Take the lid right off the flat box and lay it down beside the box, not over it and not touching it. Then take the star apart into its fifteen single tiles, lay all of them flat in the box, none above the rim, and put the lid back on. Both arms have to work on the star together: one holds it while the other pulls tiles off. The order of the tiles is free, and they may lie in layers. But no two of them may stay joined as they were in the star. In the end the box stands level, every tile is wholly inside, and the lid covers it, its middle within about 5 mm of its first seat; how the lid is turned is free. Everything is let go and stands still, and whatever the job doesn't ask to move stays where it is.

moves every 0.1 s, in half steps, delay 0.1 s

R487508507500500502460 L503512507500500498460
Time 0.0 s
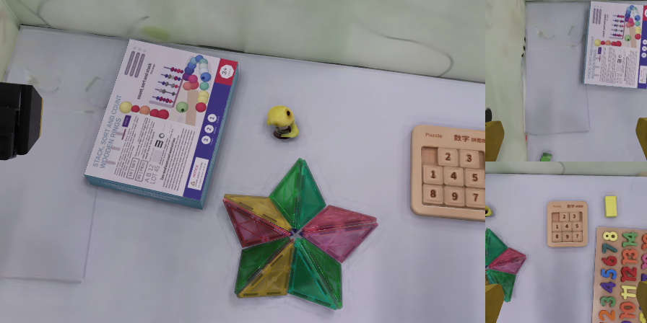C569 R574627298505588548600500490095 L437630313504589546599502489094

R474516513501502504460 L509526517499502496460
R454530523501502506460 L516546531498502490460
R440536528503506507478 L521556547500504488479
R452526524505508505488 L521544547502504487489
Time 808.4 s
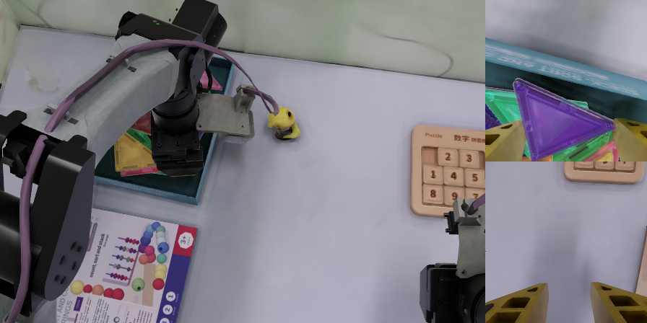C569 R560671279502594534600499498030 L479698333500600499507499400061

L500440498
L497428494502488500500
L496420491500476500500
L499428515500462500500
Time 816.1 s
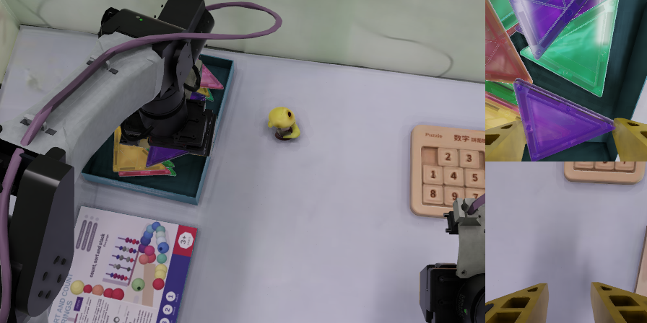C569 R560671279502594534600499498030 L476694329500600498595500468061

L504476497504654499500
L504482497506630499500
L504488499506606499500
L504496497506582499500
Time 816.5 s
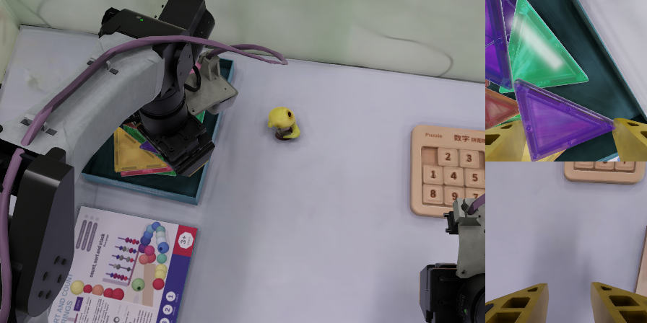C569 R560671279502594534600499498030 L476694329500600498563498422061

L504500499506568499500
L506502501506546499500
L507502503506530499500
L507498503506518499500
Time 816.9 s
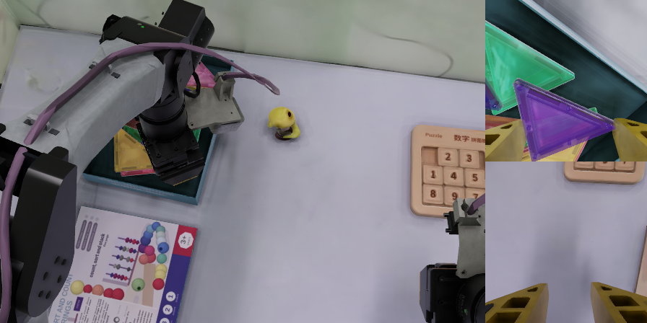C569 R560671279502594534600499498030 L476696328500600497539498408061

L504494501504512499500
L504492501504510499500
L504492499504508499500
L504492499504508499500
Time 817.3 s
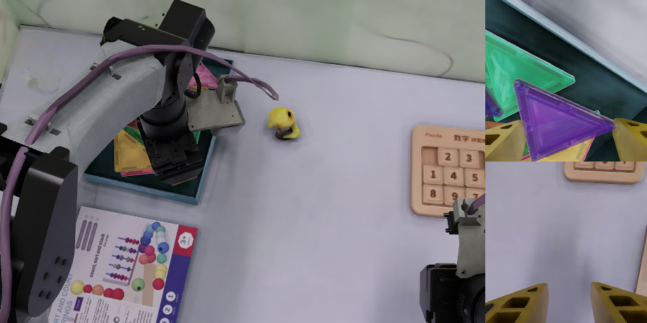C569 R560671279502594534600499498030 L476697329500600498535498407061

L504490499502506500500
L504488499502506500500
L504488501
L502488502
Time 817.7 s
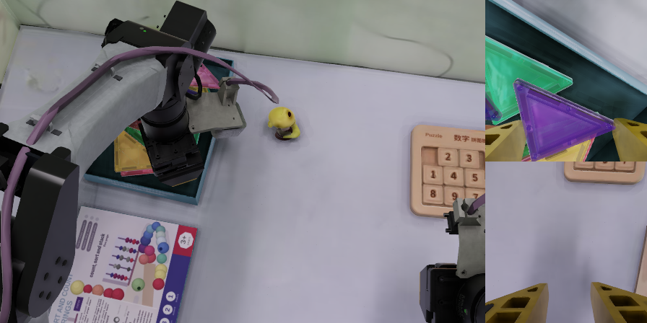C569 R560671279502594534600499498030 L476697329500600498533498406061

L503490504
L501490504
L501490504
L501490504
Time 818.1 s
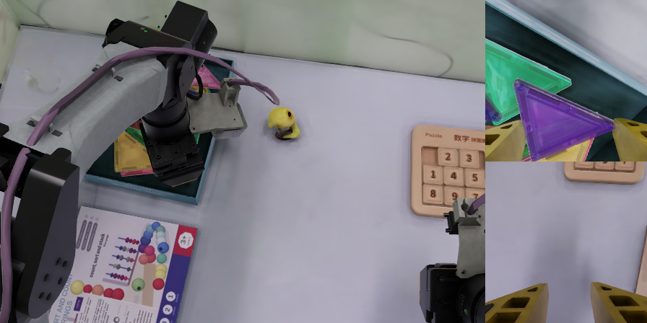C569 R560671279502594534600499498030 L477697329500600499532499405061

L501494504
L501498504
hold
hold
hold
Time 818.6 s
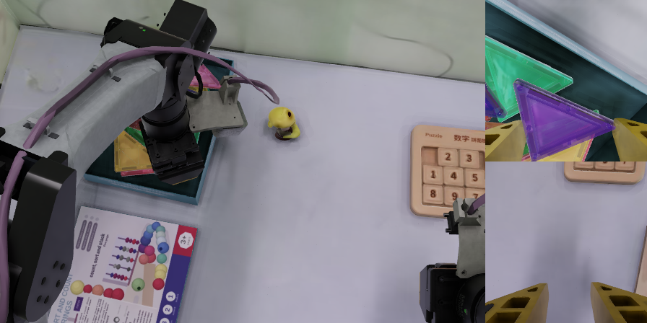C569 R560671279502594534600499498030 L477695329501600500532500405061

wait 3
L497506496
L497510494
L497514494
L495518493
L494522491
L494526491
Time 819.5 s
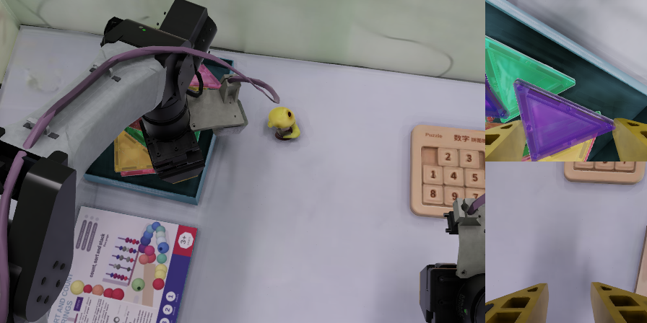C569 R560671279502594534600499498030 L477696329501600500532500405061

L494522491
L494520491
L494518491
L494518491
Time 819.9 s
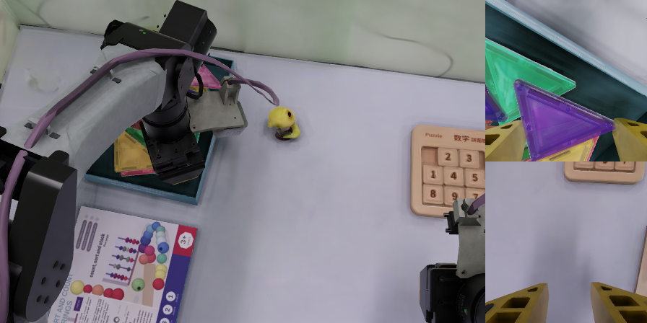C569 R560671279502594534600499498030 L477696329501600501532501405061

L496518489
L494518489
L496514491
L497510494
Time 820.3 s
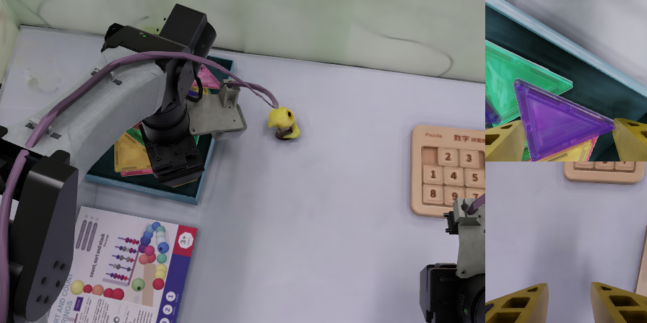C569 R560671279502594534600499498030 L477698328501600500532500405061

L500506498
L500506498
L500504498
L500504498
L500504498
L500504498
L500504498
L500504498
hold
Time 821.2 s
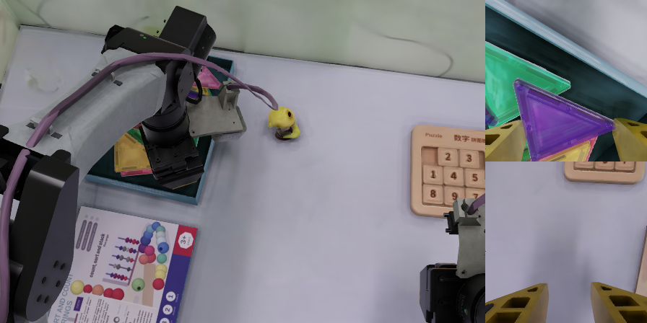C569 R560671279502594534600499498030 L477698328501600500532500405061

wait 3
L500502500
L500504500
L500504500500500500514
hold
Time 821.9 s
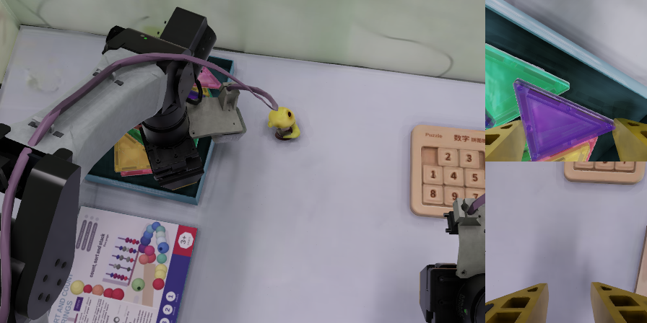C569 R560671279502594534600499498030 L477699328500600500532500405064

L500502500500500500496
L498502492498500500490
L499500494498500500495
L499500496
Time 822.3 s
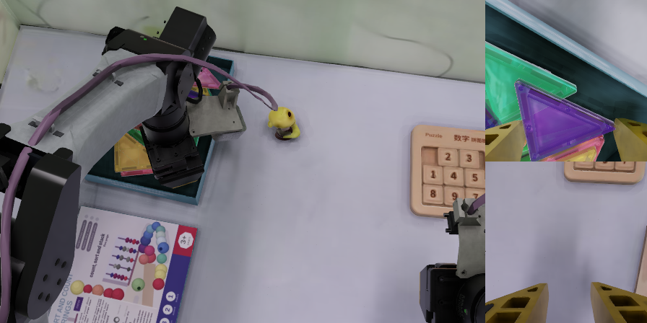C569 R560671279502594534600499498030 L476699329500600501532501405062

hold
hold
L502498498500500498505
L502498498500500498505
L499498496
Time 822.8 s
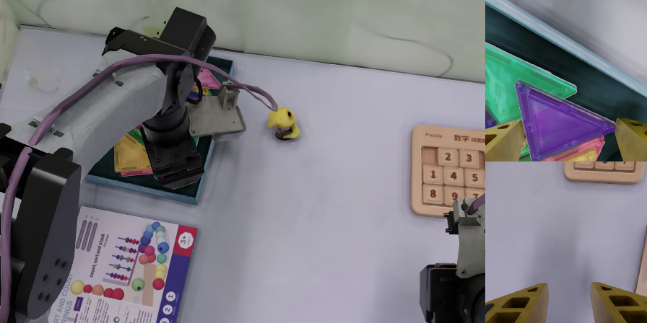C569 R560671279502594534600499498030 L476699329500600501532501405066

L499498494
L499498494
L501498494
L501498494
L501498494
L499498494
L501498494
L501498494
L501498494
L499498494
L499498496
hold
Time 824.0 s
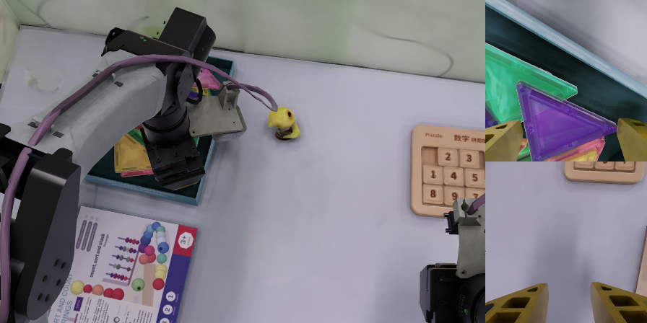C569 R560671279502594534600499498030 L477699329501600501532501405067

hold
hold
hold
hold
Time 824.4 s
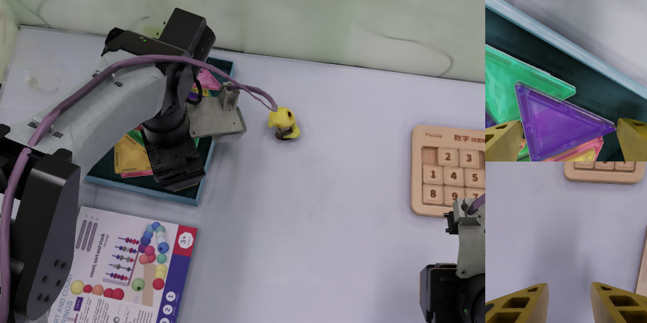C569 R560671279502594534600499498030 L477699328501600500532500405067

hold
L498494502
L498490502
L500478502
L501468504
L501444506
L503424514
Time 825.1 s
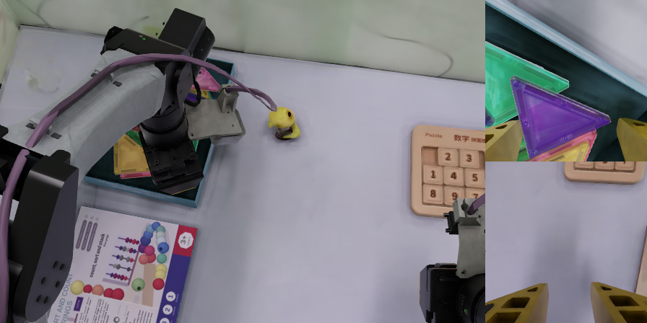C569 R560671279502594534600499498030 L476697326500600496532496405067

L507398523510500498500
L508384529514500497500
L507412527514500497500
L504448520512500498500
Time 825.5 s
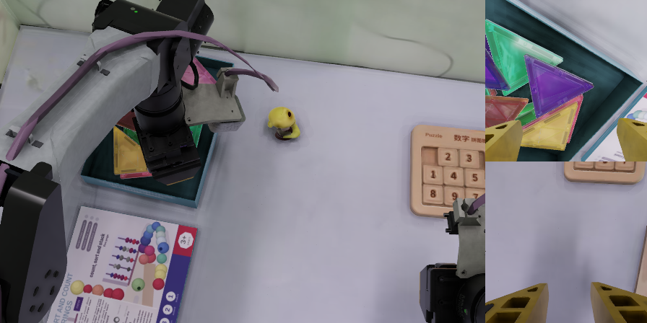C569 R560671279502594534600499498030 L476685326500600495532496405067

L503478518510500500500
L505488524512500500500
L508488531514500497500
L508488533516500497500
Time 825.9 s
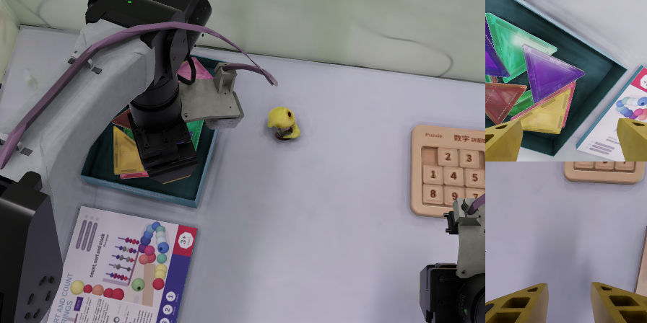C569 R560671279502594534600499498030 L475682325499600494532494405067

L508488533516500497500
L508490529514500497500
L504492522510500500500
L500496512506500501500
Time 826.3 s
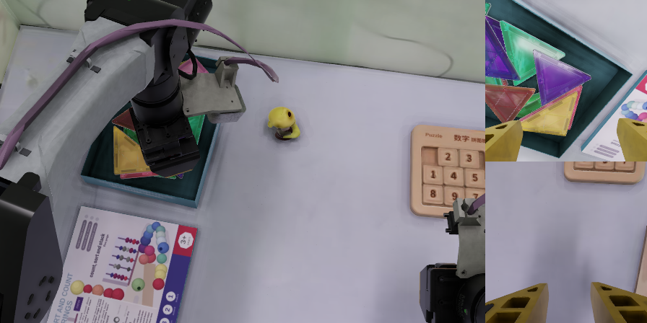C569 R560671279502594534600499498030 L476681328501600498532498405067

L499498506
hold
hold
hold
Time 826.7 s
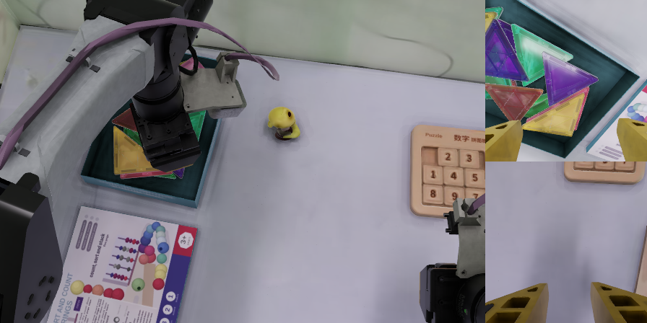C569 R560671279502594534600499498030 L476680328500600500532500405067

hold
R487502498500502502500 L491502485499490496467
R473506499 L481506475500482492467
R447512498503504507500 L465510454503470483483
